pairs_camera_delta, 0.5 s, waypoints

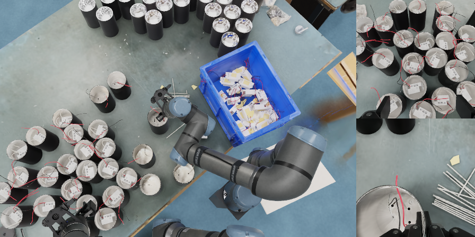R -62 -34 1382, -23 3 97, 72 -67 19, 7. L -350 320 998, -33 -8 94, 74 -64 21, 88. Camera 1482, 0 -28 -96

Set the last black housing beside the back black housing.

R: position x=-61 y=-182 z=+46 rotation rx=+0.2 ry=-0.3 rz=+0.1 grip=-7
